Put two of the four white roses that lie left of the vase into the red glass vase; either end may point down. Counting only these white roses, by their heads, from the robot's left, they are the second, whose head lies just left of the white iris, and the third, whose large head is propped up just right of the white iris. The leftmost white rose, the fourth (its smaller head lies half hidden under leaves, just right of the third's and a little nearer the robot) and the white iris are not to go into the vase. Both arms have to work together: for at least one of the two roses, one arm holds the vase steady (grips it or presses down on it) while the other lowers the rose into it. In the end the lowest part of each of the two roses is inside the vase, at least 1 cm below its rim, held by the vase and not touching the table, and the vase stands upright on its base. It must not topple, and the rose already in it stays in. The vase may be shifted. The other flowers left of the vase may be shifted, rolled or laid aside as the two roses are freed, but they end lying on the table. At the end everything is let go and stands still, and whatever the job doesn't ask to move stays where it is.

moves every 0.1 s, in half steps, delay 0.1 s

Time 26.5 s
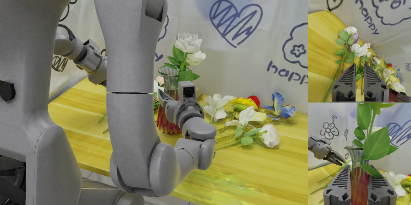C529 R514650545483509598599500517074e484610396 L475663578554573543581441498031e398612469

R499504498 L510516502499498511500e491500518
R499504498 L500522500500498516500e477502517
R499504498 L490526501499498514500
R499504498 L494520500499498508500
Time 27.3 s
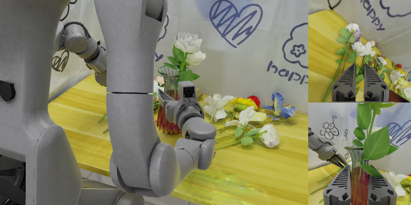C529 R514650545483509598599500517074e484610396 L477668578542579544588453500031e398611474

R499504498 L496514498499500508500
R499504498 L499506498
R499504498
R499504498
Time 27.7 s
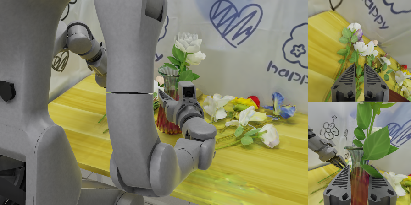C529 R514650545483509598599500517074e484610396 L476670578539581544590456500031e397611476

R499504498
R499504498
R499504498
R499504498
R499504498
R499504498 L501510507501500507494
R499504498 L502518512500500513494
R499504498 L506522519500498516486
R499504498 L505524522501498517490
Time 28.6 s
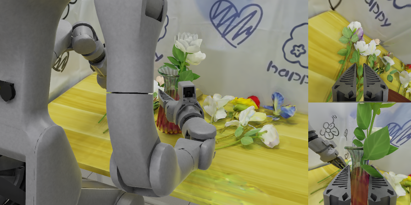C529 R514650545483509598599500517074e484610396 L476673580533584543593464500020e398611478

R499504498 L510522518501500510494
R499504498 L509520513501500504500
R499504498 L506520510
R499504498 L505520506
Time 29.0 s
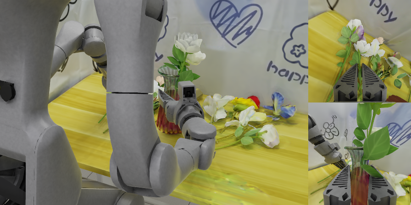C529 R514650545483509598599500517074e484610396 L478678582528585544595469500015e400610482

R499504498 L504514505
R499504498 L503508503
R499504498 L503504503500498500485
R499504498 L501504502500498500485
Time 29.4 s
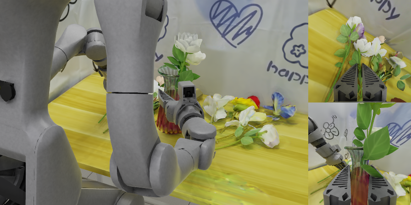C529 R514650545483509598599500517074e484610396 L478680582528585544595469500003e400609483

R499504498
R499504498
R499504498 L500486503505500493500
R499504498 L501472504511502488498
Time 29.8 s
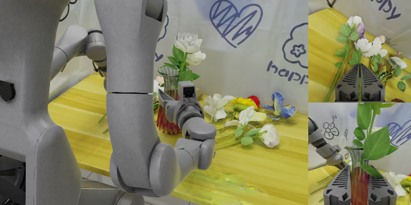C529 R514650545483509598599500517074e484610396 L479679583529584545595467500002e398610482

R499504498 L498458501517502480498
R499504498 L499448498522504473498
R499504498 L493450498525504474498
R499504498 L492454499525506474498
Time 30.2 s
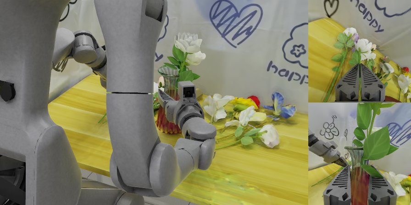C529 R514650545483509598599500517074e484610396 L480668584544570556587452491002e388612474

R499504498 L491460505525506476498
R499504498 L489462509525508476498
R499504498 L493460514526510475498
R499504498 L490462519525510476498
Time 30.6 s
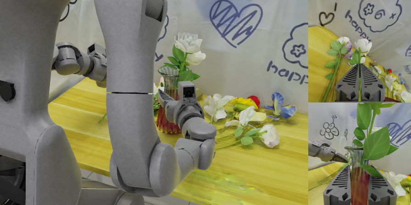C529 R514650545483509598599500517074e484610396 L481658586560549564576440475002e376611469

R499504498 L490464519525510476498
R499504498 L493464519526512478498
R499504498 L493464516526512478498
R499504498 L490462516527514480498
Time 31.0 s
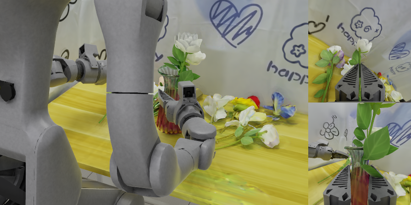C529 R514650545483509598599500517074e484610396 L481649590572525564561434457002e368610469

R499504498 L491448511527514482498
R499504498 L492432509525512484498
R499504498 L495436504519508489498
R499504498 L494448502515504493498
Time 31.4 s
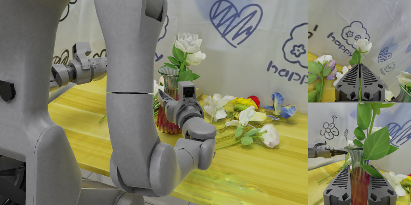C529 R514650545483509598599500517074e484610396 L480638591579506560550436442002e365609472

R499504498 L496468501509502495498
R499504498 L496488501
R499504498
R499504498
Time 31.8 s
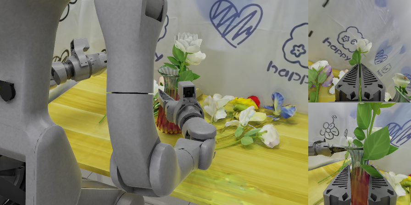C529 R514650545483509598599500517074e484610396 L480635591580503560548437439002e364608472

R499504498
R499504498
R499504498
R499504498
R499504498
R499504498 L509478492504502499498
R499504498 L515456484509504498498
R499504498 L526426472517506496498
R499504498 L533408464522508495498
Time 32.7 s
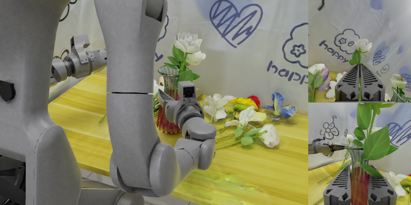C529 R514650545483509598599500517074e484610396 L482626589581497558546441434002e364608472

R499504498 L536398462525508495498
R499504498 L536398459526508494498
R499504498 L536396456526510494498
R499504498 L535398457526510494498
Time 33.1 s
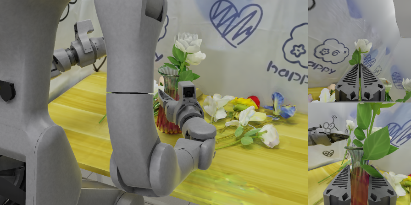C529 R514650545483509598599500517074e484610396 L490604580585483550538454420002e364608471

R499504498 L533396456528510492498
R499504498 L535394455528508492498
R499504498 L535394452529508494498e516504507
R499504498 L535394449529510494498
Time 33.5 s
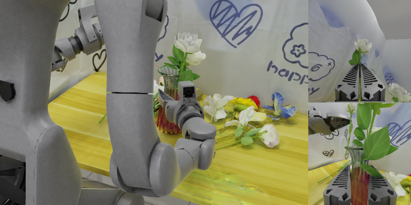C529 R514650545483509598599500517074e484610396 L496587571587472542532467411002e365609473

R499504498 L539412441525510492498
R499504498 L542432432522508492498
R499504498 L542460432516506494498
R499504498 L538478436512504495498
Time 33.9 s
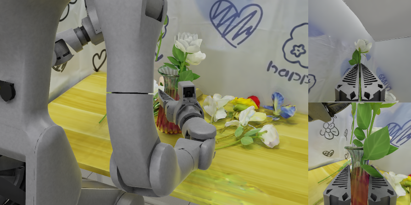C529 R514650545483509598599500517074e484610396 L505575559588463532526480405002e368609473

R499504498 L528488453507502496498
R499504498 L526504454
R499504498 L533518449503502497498
R499504498 L523516462
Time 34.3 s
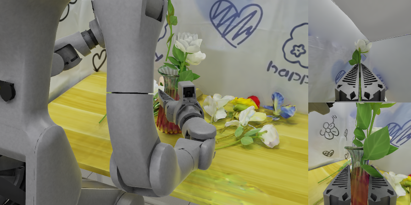C529 R514650545483509598599500517074e484610396 L511575548587460528524484404002e371611470

R499504498 L507534496493500495498e518504484
R499504498 L497556518485500495498e521504488
R499504498 L497554521486500496498
R499504498 L494552521486500496498
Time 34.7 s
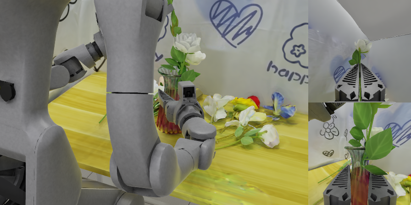C529 R514650545483509598599500517074e484610396 L512585549587461531523477405002e374611468

R499504498 L491558523485500495498
R499504498 L493548522489500496498
R499504498 L493548519489500496498
R499504498 L489556518488500495498
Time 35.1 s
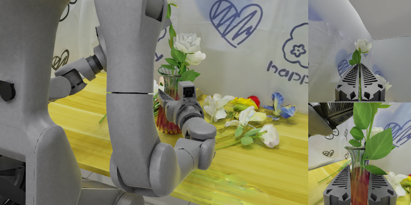C529 R514650545483509598599500517074e484610396 L510595552586461533522470407002e376612468

R499504498 L490560516489498496498
R499504498 L490560516489498496498
R499504498 L490562513489500496498
R499504498 L492558512492500496498
